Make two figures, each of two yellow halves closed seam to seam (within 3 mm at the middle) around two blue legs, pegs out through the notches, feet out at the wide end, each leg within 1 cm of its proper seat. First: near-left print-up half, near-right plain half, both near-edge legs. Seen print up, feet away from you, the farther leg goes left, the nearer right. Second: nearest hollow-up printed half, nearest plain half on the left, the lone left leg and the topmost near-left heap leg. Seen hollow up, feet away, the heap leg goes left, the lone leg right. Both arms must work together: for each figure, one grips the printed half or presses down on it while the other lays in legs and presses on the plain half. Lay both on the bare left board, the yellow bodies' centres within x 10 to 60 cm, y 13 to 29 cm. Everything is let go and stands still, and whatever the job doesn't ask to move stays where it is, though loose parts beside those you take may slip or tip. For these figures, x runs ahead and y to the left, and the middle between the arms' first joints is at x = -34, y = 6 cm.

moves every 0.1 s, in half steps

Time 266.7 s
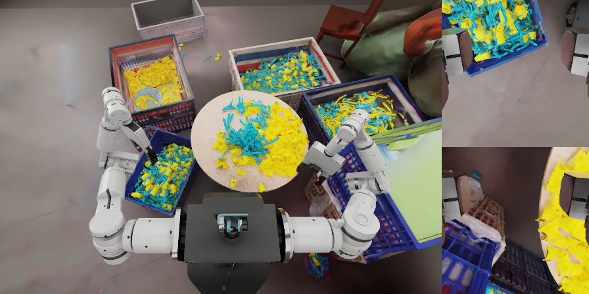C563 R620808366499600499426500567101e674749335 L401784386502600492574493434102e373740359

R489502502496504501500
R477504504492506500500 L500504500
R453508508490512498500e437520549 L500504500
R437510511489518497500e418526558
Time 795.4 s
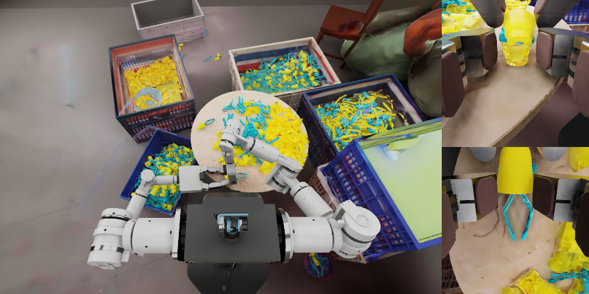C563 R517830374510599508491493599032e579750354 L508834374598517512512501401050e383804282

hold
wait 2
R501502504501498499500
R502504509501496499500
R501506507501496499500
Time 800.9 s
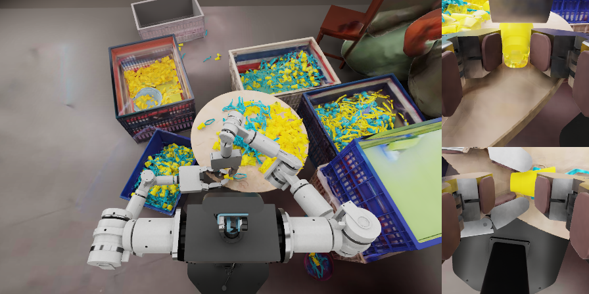C563 R505824373499600500599500511050e578745356 L508835374598517513513502401029e382803282

R494514500500502500500
R493514498500504500500
R496508498
hold
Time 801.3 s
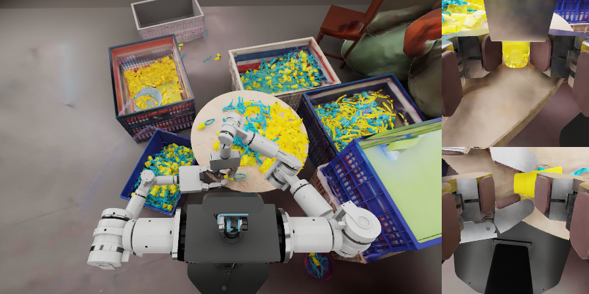C563 R504826373500600500600500509050e578745356 L508835374598517513513502401029e382803282

hold
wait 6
R500506500
R500508500
R500506500
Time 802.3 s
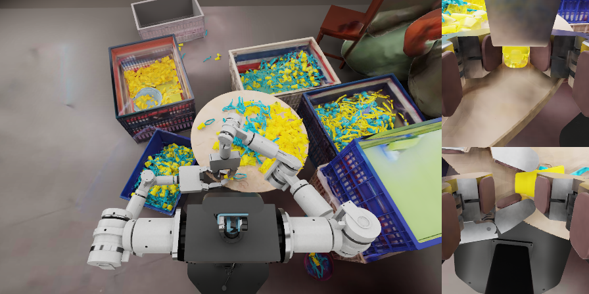C563 R503827373499600500600501509050e578746356 L508835374598517513513502401029e382803282

R500504500
hold
R500502500
hold
R500502500
hold
R500502500
R500504500
hold
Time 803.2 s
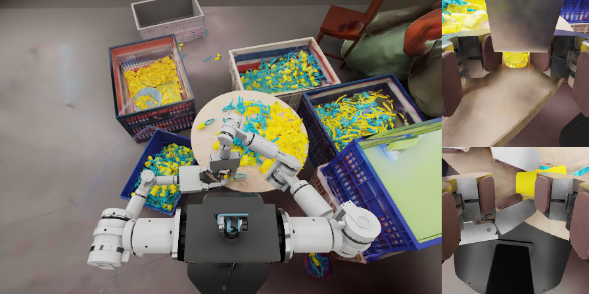C563 R503828373499600500600501509050e578746356 L508835374598518513513502401029e382803282

hold
hold
R500502500
hold
hold
hold
R500502500
hold
R500502500
R500502500
R500502500
R500502500
hold
R500502500
hold
R500502500
hold
hold
R500502500
hold
hold
R500502500
hold
R500502500
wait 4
L500498500500500500514
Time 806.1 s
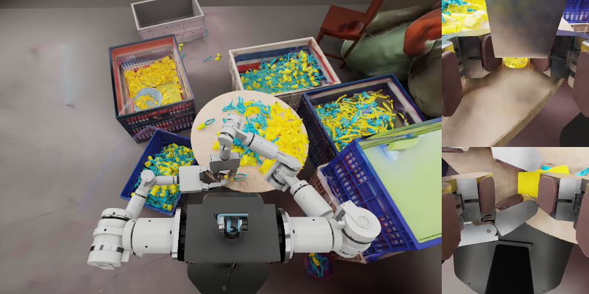C563 R503829373499600500600501509050e578747356 L508835374598518513513502401029e382803282

L500498500500500500514
R500502500 L499500501500500500507
L497500500
R500502500
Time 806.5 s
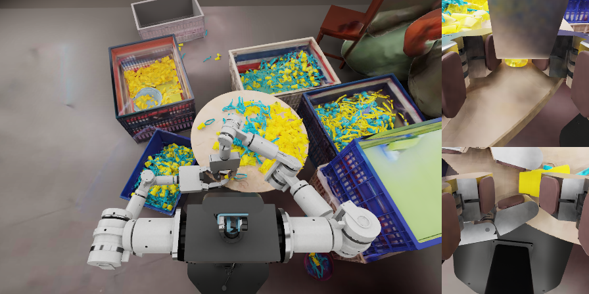C563 R503829372499600500600501509050e578747355 L508835374598518513513502401038e382803282

hold
R500502500
hold
R500502500
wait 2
R500502500
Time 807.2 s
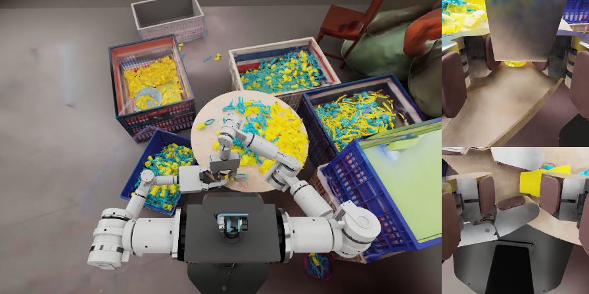C563 R503829373499600500600501509050e578747355 L508834374598518513513501401039e381803282

hold
R500502500
hold
hold
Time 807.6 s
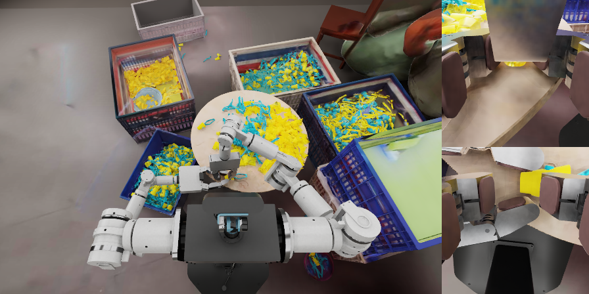C563 R503830373499600500600501509050e578747355 L508834374598518513513501401040e381803282

R500502500
hold
hold
hold
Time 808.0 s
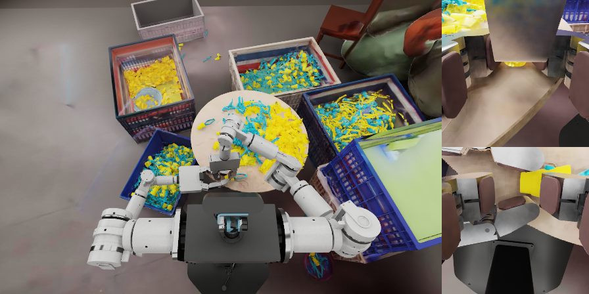C563 R503830373499600500600501509050e578747355 L508834374598518513513501401040e381803282

hold
hold
L500500500500500500496
L497502500
R501500499
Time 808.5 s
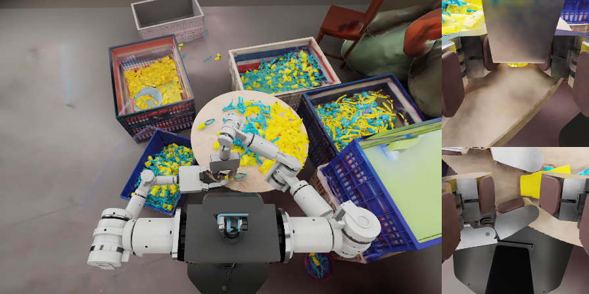C563 R503830373499600500600501509050e578747355 L508834374598517513513501401036e381803282

L500500500500500500492
L500500500500500500494
R500502500 L500500500500500500506
R501502501
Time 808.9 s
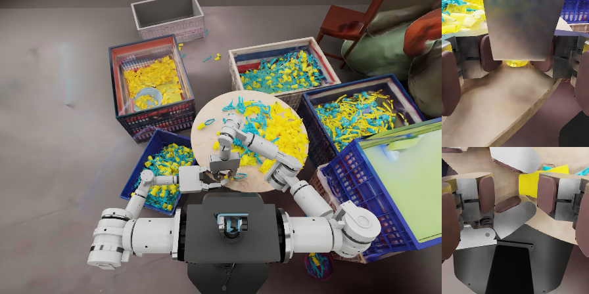C563 R503830373499600500600501509050e578747355 L508835374598518513513501401026e381803282

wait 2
R499502499
hold
R500498500
R500496500
R500490500
R500486500
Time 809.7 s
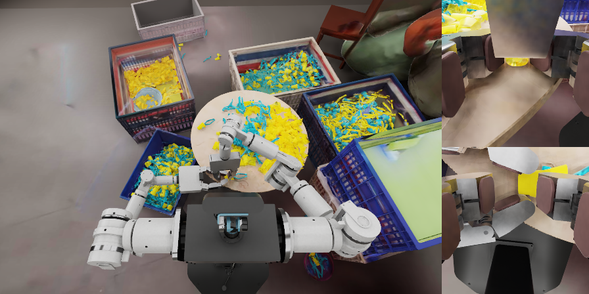C563 R504829373500600500600500509050e578747356 L508834374598517513513501401027e381803282

R504478502
R507472502
R514472504
R522472504
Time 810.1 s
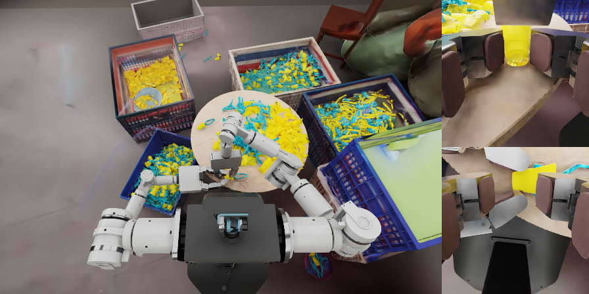C563 R506824373500600500600500509050e579744357 L508834374598517513513501401027e381803282

R514484504
R503496503
hold
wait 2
R507488499
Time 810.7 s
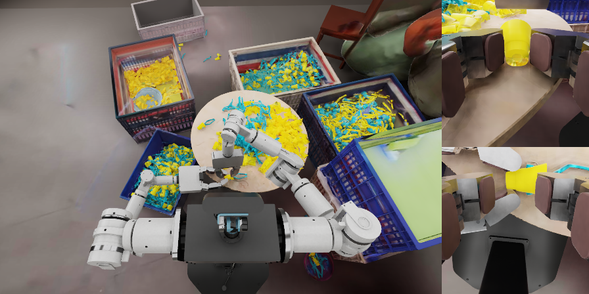C563 R507822373500600500600500509050e580744357 L508834374598517513513501401027e381803282

R514476501
R524460503500498500508
R534450502499498501508
R551450500499492501511
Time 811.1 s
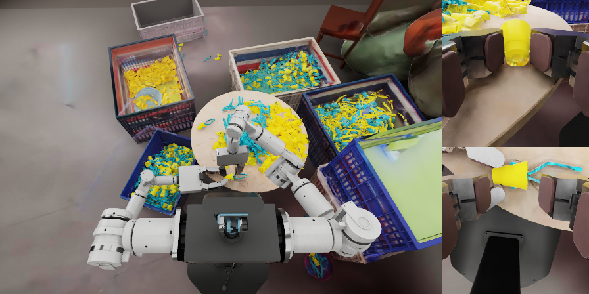C563 R514813373500600499599500511061e582745358 L508834374598517513513501401027e381803282

R567454499500486500508
R582464499500480500511 L501494501
R591472496500478500508 L504488504
R595474498500478500511 L504480510
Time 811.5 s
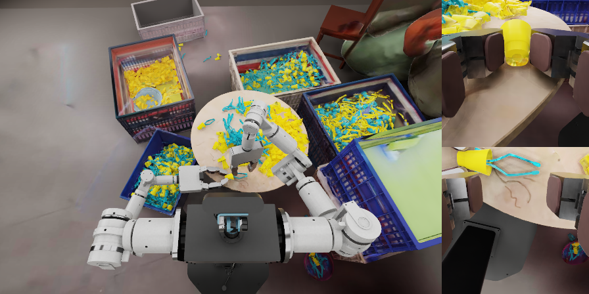C563 R531805373500600500597500526078e592746361 L508833374598517513513500401027e381803282

R595474498500476500507 L504474513
R595474498500478500510 L500466518
R594476496500478500508 L499462523
R582478496501480501512e550514501 L496460525501494499500
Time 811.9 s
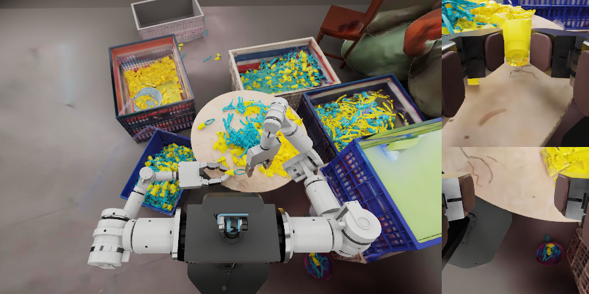C563 R551800371500600499590500543094e605747363 L508826378598517514514501401027e381803284

R574480498500482500509e541512498 L493460525500490497500
R551486497500488500500 L489464524499484493500
R538490498500492500500 L483468526501478489500
R520496501 L473476530501476489500
